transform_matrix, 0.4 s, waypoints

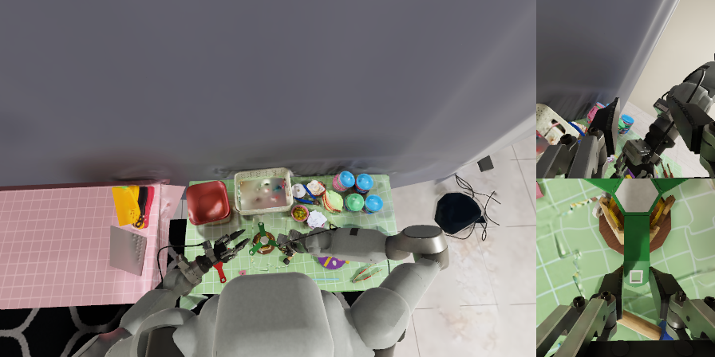R 298 -50 75, 14 40 -91, 94 -34 0, 26. L 298 84 325, 49 -86 14, -78 -36 51, 45. Camera 69 -4 1486, 36 0 -93, -4 -100 -1
right matrix: 0.307 0.942 0.137 0.298 0.855 -0.336 0.396 -0.050 0.419 -0.005 -0.908 0.075; gripper: 0.026
left matrix: 0.388 -0.778 0.493 0.298 0.360 -0.365 -0.859 0.084 0.848 0.511 0.138 0.325; gripper: 0.045

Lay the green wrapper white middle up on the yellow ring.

right matrix: 0.286 0.948 0.143 0.302 0.854 -0.319 0.412 -0.049 0.436 0.004 -0.900 0.061; gripper: 0.000
left matrix: 0.468 -0.708 0.529 0.321 0.224 -0.484 -0.846 0.081 0.855 0.514 -0.068 0.299
